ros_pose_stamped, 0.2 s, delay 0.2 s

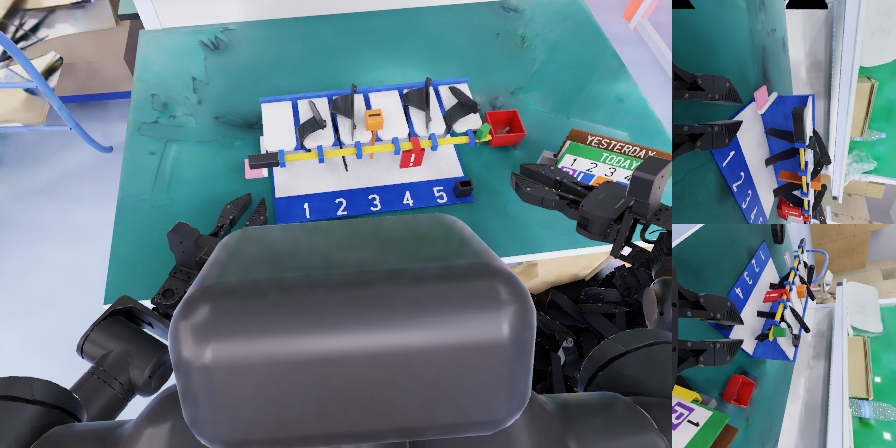R 448 -356 126, 75 56 -35, 60 -80 0, 22. L 476 126 44, 88 -41 -22, -42 -91 1, 24. Camera 5 4 775, 50 -4 -87, -7 -100 0
right_pose: {position: {x: 0.4480, y: -0.3562, z: 0.1258}, orientation: {x: -0.779, y: -0.259, z: -0.543, w: 0.180}}
right_gripper: {position: 0.0221}
left_pose: {position: {x: 0.4758, y: 0.1259, z: 0.0444}, orientation: {x: 0.764, y: -0.168, z: 0.608, w: 0.137}}
left_gripper: {position: 0.0241}

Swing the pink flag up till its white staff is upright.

right_gripper: {position: 0.0237}
left_pose: {position: {x: 0.4795, y: 0.1290, z: 0.0362}, orientation: {x: 0.760, y: -0.173, z: 0.611, w: 0.137}}
left_gripper: {position: 0.0249}
